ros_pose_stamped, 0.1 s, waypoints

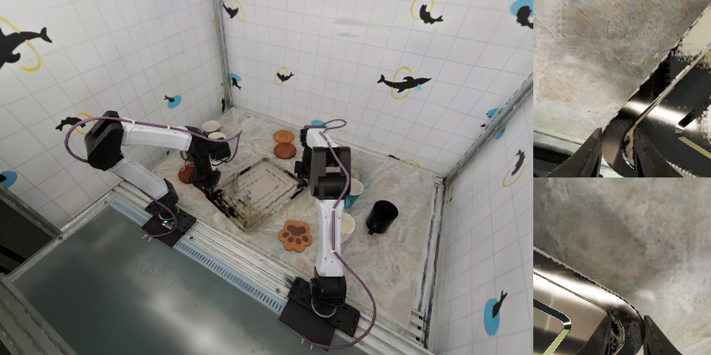R 376 -73 40, -7 1 -100, 35 -93 -3, 22. L 138 226 58, -5 -1 -100, 34 -94 -1, 21. Camera -249 -264 783, 58 34 -74, 51 -86 0
right_pose: {position: {x: 0.3761, y: -0.0728, z: 0.0403}, orientation: {x: -0.983, y: -0.181, z: 0.032, w: 0.009}}
right_gripper: {position: 0.0216}
left_pose: {position: {x: 0.1383, y: 0.2265, z: 0.0577}, orientation: {x: -0.985, y: -0.173, z: 0.026, w: 0.002}}
left_gripper: {position: 0.0206}

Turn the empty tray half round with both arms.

right_pose: {position: {x: 0.3619, y: -0.0915, z: 0.0598}, orientation: {x: -0.995, y: -0.102, z: 0.008, w: -0.002}}
right_gripper: {position: 0.0000}
left_pose: {position: {x: 0.1741, y: 0.2456, z: 0.0669}, orientation: {x: -0.995, y: -0.102, z: 0.005, w: -0.002}}
left_gripper: {position: 0.0000}
